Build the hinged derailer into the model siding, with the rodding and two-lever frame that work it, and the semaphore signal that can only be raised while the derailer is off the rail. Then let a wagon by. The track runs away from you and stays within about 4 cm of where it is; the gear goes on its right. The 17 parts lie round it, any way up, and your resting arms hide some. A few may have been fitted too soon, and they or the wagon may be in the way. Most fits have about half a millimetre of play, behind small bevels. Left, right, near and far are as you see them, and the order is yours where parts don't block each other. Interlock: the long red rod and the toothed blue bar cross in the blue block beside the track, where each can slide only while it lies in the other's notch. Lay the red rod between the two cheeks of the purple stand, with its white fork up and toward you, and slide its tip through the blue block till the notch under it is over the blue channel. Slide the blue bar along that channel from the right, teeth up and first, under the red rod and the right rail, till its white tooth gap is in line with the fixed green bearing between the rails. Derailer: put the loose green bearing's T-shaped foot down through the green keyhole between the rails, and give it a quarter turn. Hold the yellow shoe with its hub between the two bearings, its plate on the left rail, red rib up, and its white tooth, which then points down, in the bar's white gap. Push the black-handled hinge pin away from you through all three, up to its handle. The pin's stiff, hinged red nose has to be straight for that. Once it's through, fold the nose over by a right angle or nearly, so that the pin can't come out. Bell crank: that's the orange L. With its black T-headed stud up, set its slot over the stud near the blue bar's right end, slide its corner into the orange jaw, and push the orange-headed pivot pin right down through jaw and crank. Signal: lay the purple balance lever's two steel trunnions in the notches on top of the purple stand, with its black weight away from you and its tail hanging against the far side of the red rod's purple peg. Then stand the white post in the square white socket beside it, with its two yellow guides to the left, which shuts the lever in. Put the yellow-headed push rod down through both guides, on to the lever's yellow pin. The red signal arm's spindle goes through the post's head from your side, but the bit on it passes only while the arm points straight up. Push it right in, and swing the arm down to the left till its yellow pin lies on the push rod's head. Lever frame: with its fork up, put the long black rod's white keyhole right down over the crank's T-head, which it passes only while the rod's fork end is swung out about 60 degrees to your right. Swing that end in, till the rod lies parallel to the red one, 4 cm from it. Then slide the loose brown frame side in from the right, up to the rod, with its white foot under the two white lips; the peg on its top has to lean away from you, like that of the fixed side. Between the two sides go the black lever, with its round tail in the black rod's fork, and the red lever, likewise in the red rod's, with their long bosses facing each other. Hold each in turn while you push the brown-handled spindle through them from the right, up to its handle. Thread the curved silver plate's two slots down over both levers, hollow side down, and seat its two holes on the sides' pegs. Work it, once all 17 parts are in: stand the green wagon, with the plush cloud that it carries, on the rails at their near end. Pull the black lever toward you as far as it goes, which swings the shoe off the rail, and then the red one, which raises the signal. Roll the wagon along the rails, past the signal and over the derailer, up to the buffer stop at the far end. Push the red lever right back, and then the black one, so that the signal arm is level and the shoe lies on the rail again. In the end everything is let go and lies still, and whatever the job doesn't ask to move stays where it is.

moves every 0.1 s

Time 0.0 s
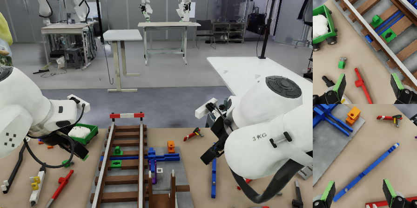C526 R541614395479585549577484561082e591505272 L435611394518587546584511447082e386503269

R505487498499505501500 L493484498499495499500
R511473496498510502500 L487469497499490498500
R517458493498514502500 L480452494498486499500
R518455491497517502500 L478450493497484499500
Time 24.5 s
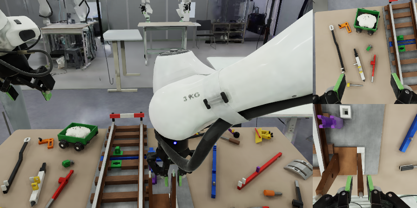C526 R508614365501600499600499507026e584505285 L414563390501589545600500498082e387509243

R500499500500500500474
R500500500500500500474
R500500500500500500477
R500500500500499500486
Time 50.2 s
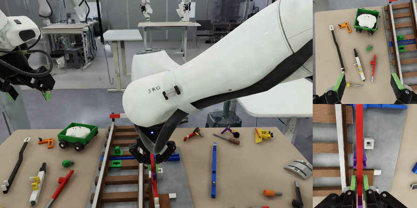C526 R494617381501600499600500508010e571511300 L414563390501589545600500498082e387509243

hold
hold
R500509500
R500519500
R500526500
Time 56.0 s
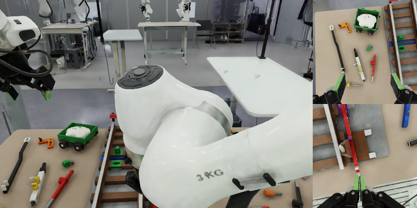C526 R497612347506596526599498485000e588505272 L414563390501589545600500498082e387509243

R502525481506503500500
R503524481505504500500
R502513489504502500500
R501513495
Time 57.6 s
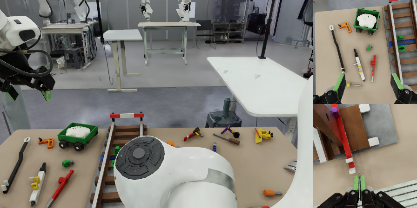C526 R498632339507594532598500480000e582505275 L414563390501589545600500498082e387509243

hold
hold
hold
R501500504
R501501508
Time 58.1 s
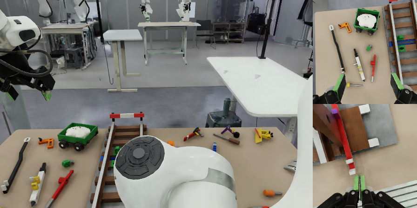C526 R498631340507594533598500479000e582505275 L414563390501589545600500498082e387509243

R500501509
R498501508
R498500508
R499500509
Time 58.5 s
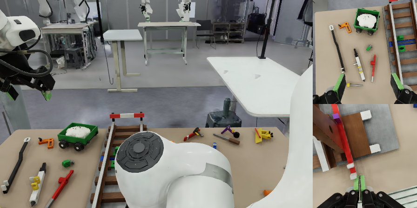C526 R498631343507594533598500479000e581505277 L414563390501589545600500498082e387509243

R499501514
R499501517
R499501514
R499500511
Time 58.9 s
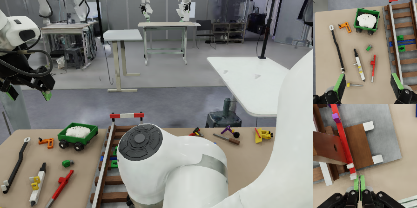C526 R498632349507594533598500479000e579506280 L414563390501589545600500498082e387509243

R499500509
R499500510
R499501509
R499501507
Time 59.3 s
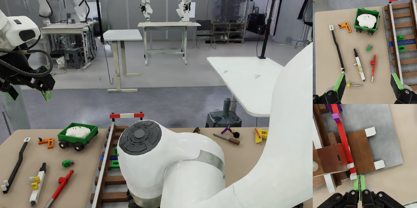C526 R498632352507594533598500479000e579506282 L414563390501589545600500498082e387509243

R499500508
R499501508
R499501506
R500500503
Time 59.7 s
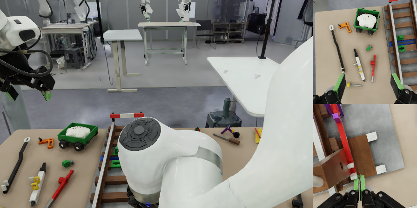C526 R497632354507594533598500479000e578506283 L414563390501589545600500498082e387509243

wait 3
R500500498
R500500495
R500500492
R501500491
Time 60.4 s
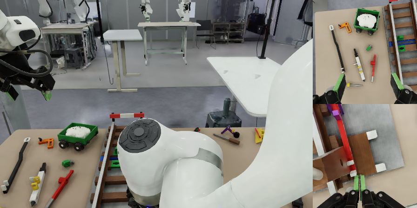C526 R497632353507594533598500480000e578506283 L414563390501589545600500498082e387509243

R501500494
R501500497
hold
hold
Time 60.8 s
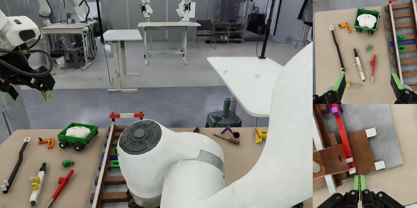C526 R497632352507594533598500480000e579506281 L414563390501589545600500498082e387509243

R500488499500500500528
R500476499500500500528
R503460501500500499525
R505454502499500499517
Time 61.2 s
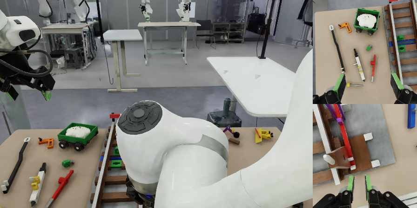C526 R498620352507594533598500479023e583505276 L414563390501589545600500498082e387509243

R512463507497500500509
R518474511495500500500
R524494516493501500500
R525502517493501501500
